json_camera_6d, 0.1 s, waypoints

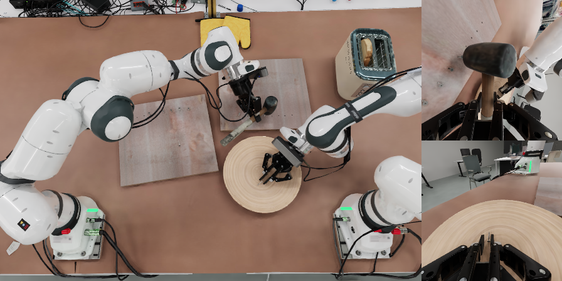R 204 150 1009, -63 71 31, -62 -70 35, 17. L 174 -84 1019, 44 85 30, 42 11 -90, 26. Camera 1034, -3 -35 -93
{"right": {"position": [0.204, 0.150, 1.009], "rotation": [-0.467, -0.031, -0.883, -0.620, -0.701, 0.353], "gripper": 0.017}, "left": {"position": [0.174, -0.084, 1.019], "rotation": [0.797, -0.521, 0.304, 0.416, 0.110, -0.903], "gripper": 0.026}}

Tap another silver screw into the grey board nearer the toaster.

{"right": {"position": [0.200, 0.149, 1.009], "rotation": [-0.464, -0.037, -0.885, -0.614, -0.707, 0.351], "gripper": 0.018}, "left": {"position": [0.173, -0.084, 1.019], "rotation": [0.800, -0.521, 0.298, 0.412, 0.115, -0.904], "gripper": 0.000}}
